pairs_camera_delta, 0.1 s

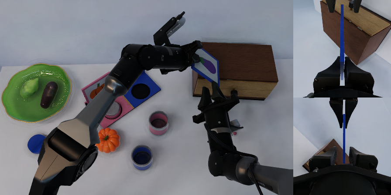R 181 -24 755, -3 -84 54, 61 -44 -65, 26. L 139 -111 767, 72 -7 69, -61 43 67, 5. Camera 855, -2 -49 -87

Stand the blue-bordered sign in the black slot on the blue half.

R: position x=+4 y=+8 z=-7 rotation rx=+0.7 ry=+1.0 rz=+0.8 grip=+1 | L: grip=-5
